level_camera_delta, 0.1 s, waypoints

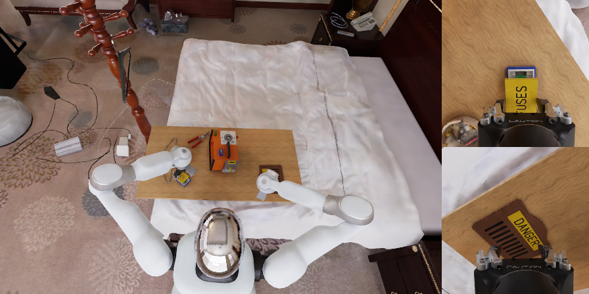R 306 1205 543, 25 86 43, -86 0 51, 69. L -213 1250 591, -16 98 13, -63 0 -78, 58. Camera 1411, 2 84 54, 100 -2 0

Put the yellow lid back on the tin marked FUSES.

R500500500500499499501 L505506495501500501460
